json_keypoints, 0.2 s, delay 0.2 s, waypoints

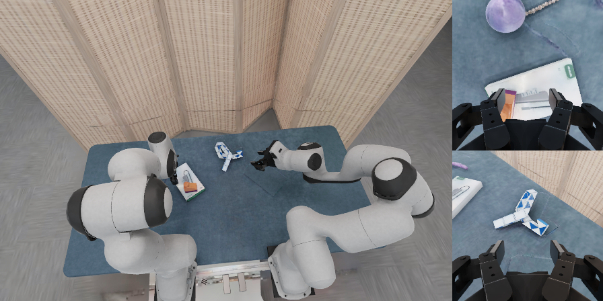R 452 -150 153, 48 58 -66, 78 -62 2, 60. L 391 260 121, -2 -1 -100, 97 23 -2, 58. Camera -147 21 1190, 53 -2 -85, -6 -100 -1
{"right": {"points": [394.4, -220.0, 232.5, 420.5, -125.5, 152.4, 483.1, -175.4, 154.1]}, "left": {"points": [393.8, 261.4, 240.5, 429.2, 269.1, 119.7, 353.3, 251.0, 121.5]}}

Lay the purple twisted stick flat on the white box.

{"right": {"points": [374.8, -264.4, 255.1, 411.6, -173.9, 174.8, 466.6, -231.7, 174.5]}, "left": {"points": [444.2, 339.7, 225.0, 481.4, 351.6, 105.0, 407.2, 326.7, 105.1]}}
